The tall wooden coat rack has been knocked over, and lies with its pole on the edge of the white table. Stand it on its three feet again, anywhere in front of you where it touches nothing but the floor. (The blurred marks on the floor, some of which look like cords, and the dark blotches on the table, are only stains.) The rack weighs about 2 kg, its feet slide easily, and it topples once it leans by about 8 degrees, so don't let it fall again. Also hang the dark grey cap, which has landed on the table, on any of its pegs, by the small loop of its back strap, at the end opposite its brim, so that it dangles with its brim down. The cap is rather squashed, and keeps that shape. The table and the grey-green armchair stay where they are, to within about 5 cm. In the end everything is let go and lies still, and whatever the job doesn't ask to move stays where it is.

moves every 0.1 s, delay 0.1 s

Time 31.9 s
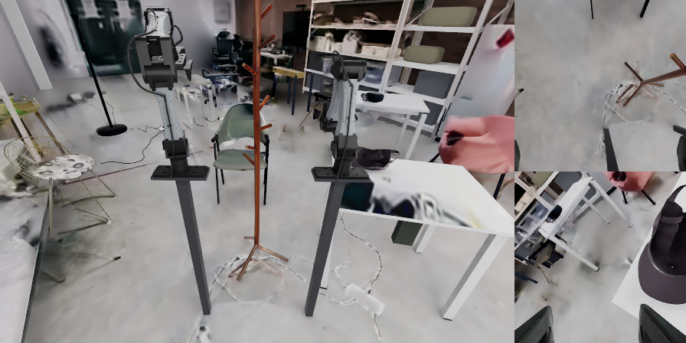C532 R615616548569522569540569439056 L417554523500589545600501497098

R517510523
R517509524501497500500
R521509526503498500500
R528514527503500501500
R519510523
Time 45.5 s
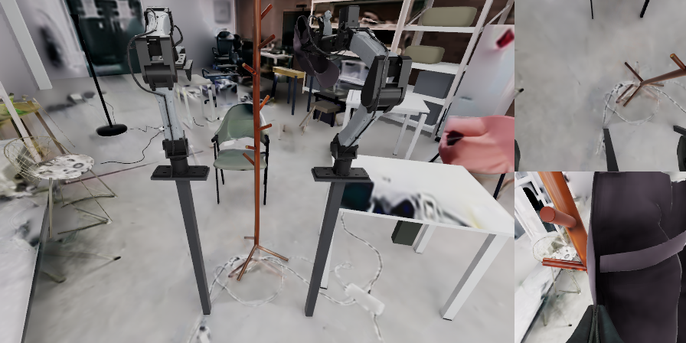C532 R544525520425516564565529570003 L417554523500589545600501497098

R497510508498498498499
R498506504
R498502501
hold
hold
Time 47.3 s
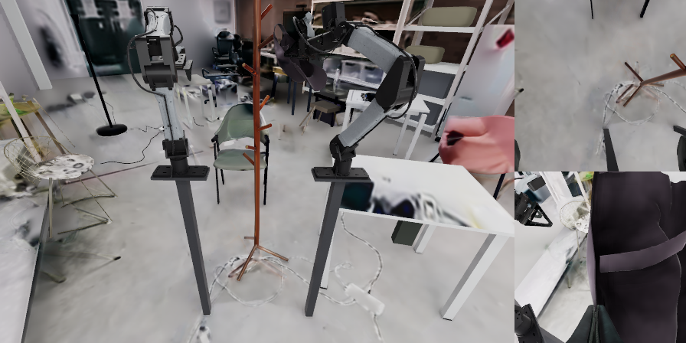C532 R526529503417530546554531578003 L417554523500589545600501497098

R487505508499506500499
R489510516499506500499
R490516522498507500499
R491520521497506499499
R495521516496505499499
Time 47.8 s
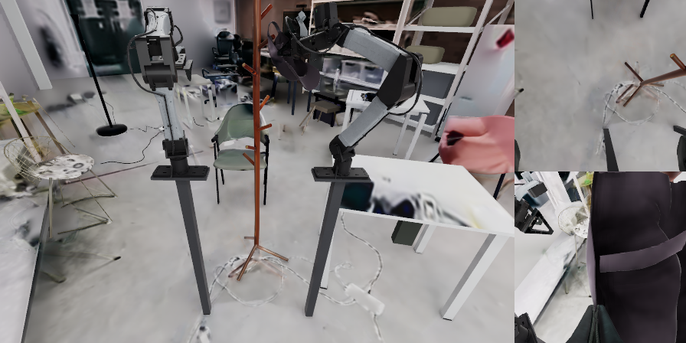C532 R520529506417527548555529578003 L417554523500589545600501497098

R496519515496504499499
R496516512497504499499
R496516512497504499499
R496517512497504499499
R498516510497504499499
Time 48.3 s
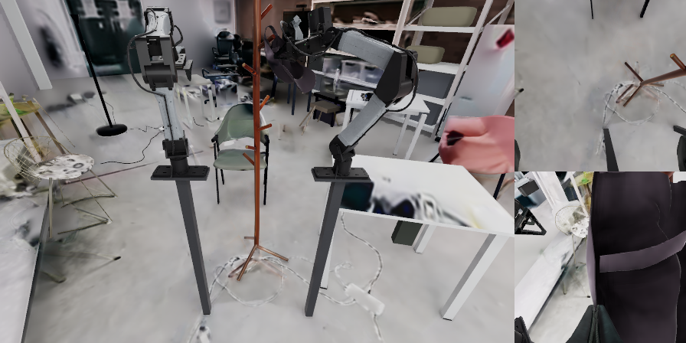C532 R517532509417528549556529578003 L417554523500589545600501497098

R498516510496503499499
R497515510496503500499
R497515510497503500499
R499514508497503499499
R501513506497503499499
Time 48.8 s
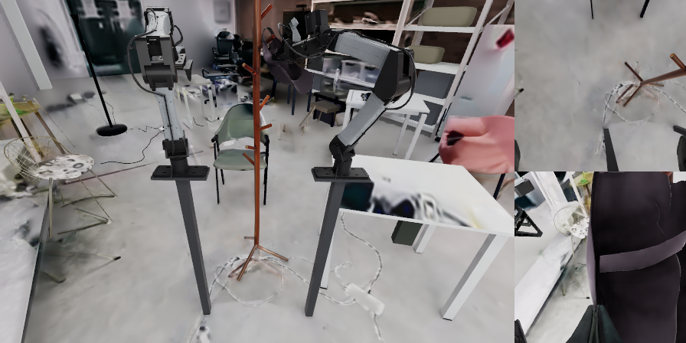C532 R515533511417528549556530578003 L417554523500589545600501497098

R501512505497503499499
R501511505497503499499
R501511504497503500499
R501511504497503500499
R502509504497503500499
R502505502
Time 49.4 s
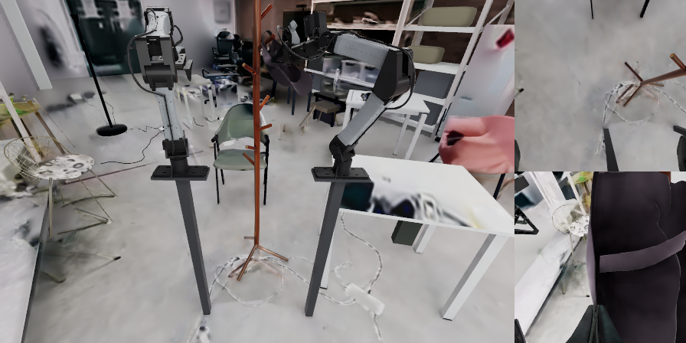C532 R515536512418529549557531576003 L417554523500589545600501497098

R501501501
hold
hold
hold
hold
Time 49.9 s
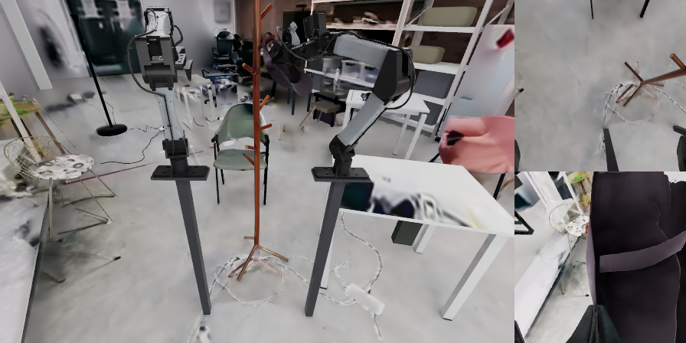C532 R516537513419530550558532575003 L417554523500589545600501497098

R498503501503500501499
R496506504504501503499
R494512506506503505499
R493514508508505507499
R493515509509506508499
R494516510509507508499
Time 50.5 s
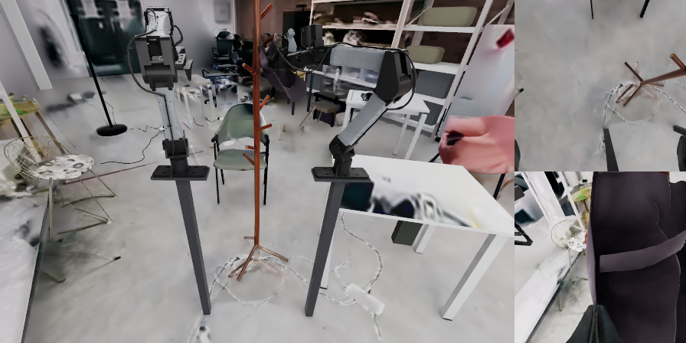C532 R511540516418518554557529577003 L417554523500589545600501497098

R495515511508508507499
R496513511507507506499
R498511511505506503499
R497513511503506502499
R496511510503505502499
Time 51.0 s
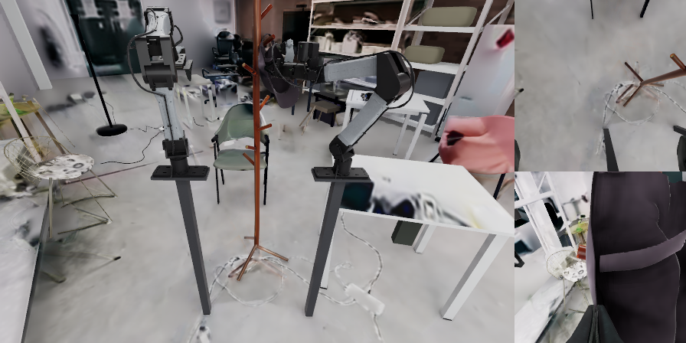C532 R508544519421499562559525576003 L417554523500589545600501497098

R495510509504504502499
R496510510503504501499
R496511509503504501499
R496510509504504501499
R497509507502503500499
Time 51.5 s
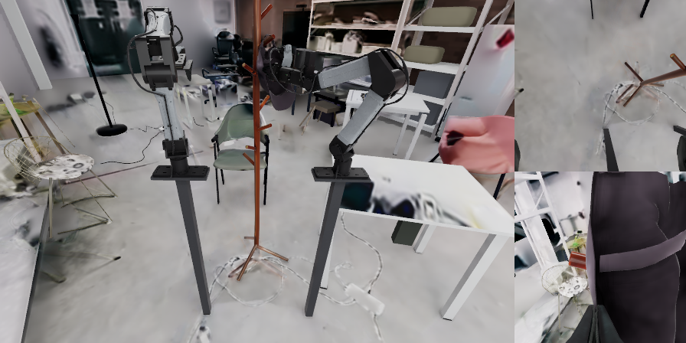C532 R506545522424490564561524576002 L417554523500589545600501497098

R498509505501502498499
R499506503500501497499
R499505503
R499505503
R499505502
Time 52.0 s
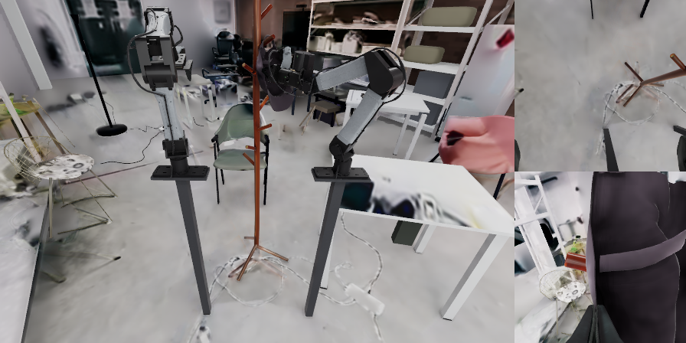C532 R506546523425489565562524575002 L417554523500589545600501497098

R499504502
R499503502
R499502502
hold
hold
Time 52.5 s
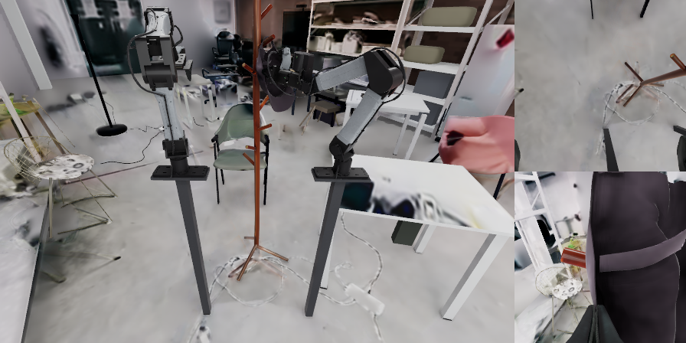C532 R506547523425491566563522575002 L417554523500589545600501497098

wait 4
R499498500
R500498500500500501529
R500498500500500501529
R500497499501500501518
R501495499
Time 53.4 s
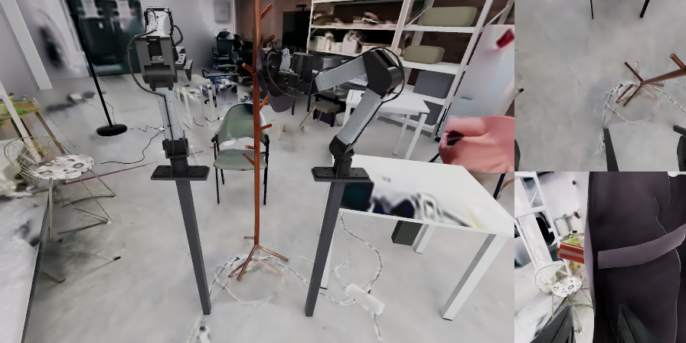C532 R506549523425492566563522574030 L417554523500589545600501497098

R501495499
R501495499
R505496494
R510497490
R520497481501500501510
R529501473501500501510
R531500471501501502505
R528498475502501502500
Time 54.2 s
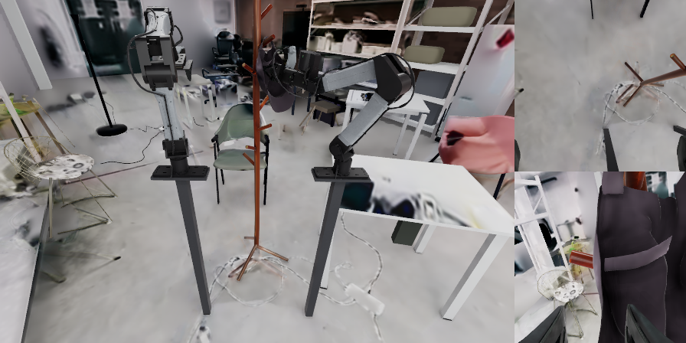C532 R513544516425487565562522575039 L417554523500589545600501497098

R523498480502502502500
R514505489
R518502487500502501500
R524498481501503502500
R521497483502502503500
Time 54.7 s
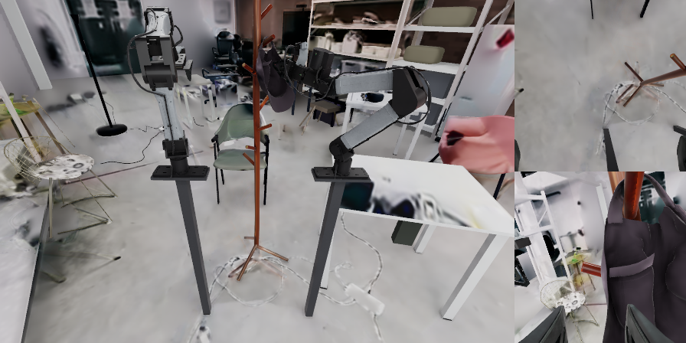C532 R521538509427481566562522575039 L417554523500589545600501497098

R512502491
R501515501497501498500
R499520503496501497500
R499518503496501497500
R499518503497501497500
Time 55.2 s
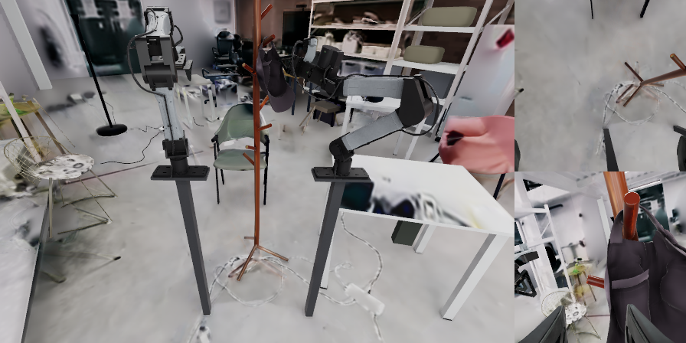C532 R525534506428476565562521576039 L417554523500589545600501497098

R499513502498501498500
R500507501
R500502500
hold
hold
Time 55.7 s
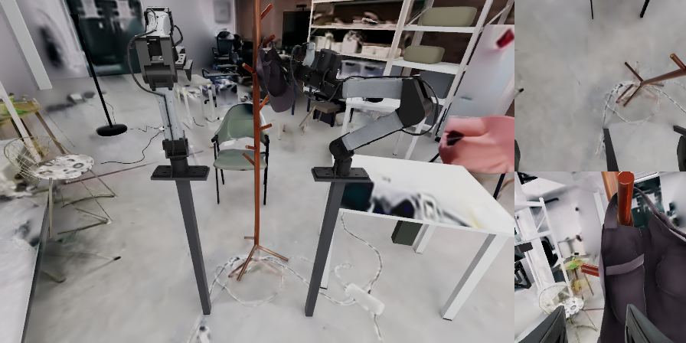C532 R524538506429479567563522574039 L417554523500589545600501497098

hold
hold
hold
hold
hold
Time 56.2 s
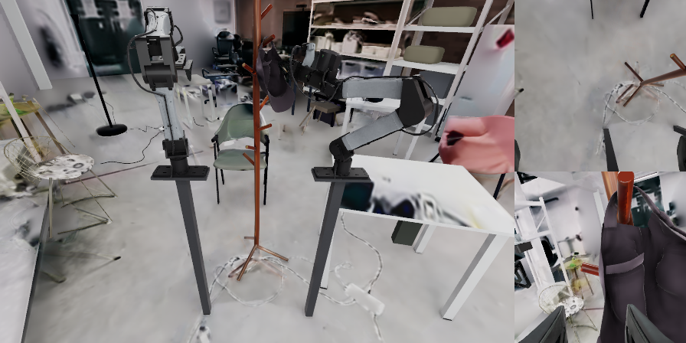C532 R524538506429479567563522574039 L417554523500589545600501497098

hold
hold
hold
hold
hold
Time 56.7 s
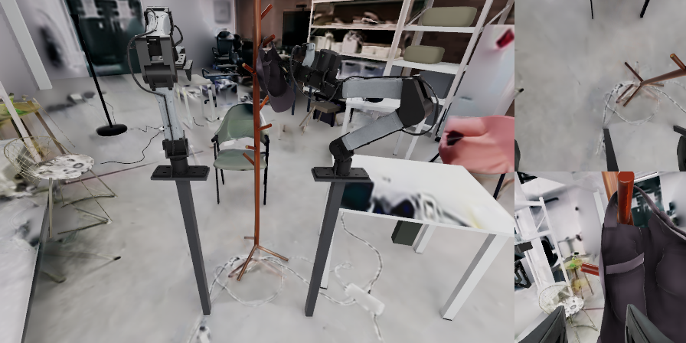C532 R524538506429479567563522574039 L417554523500589545600501497098

hold
hold
hold
hold
hold
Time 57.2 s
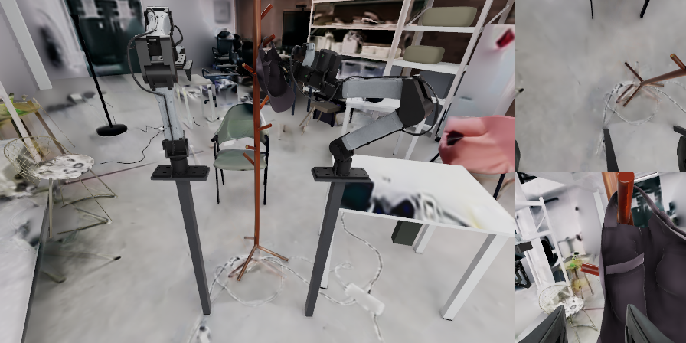C532 R524538506429479567563522574039 L417554523500589545600501497098

done
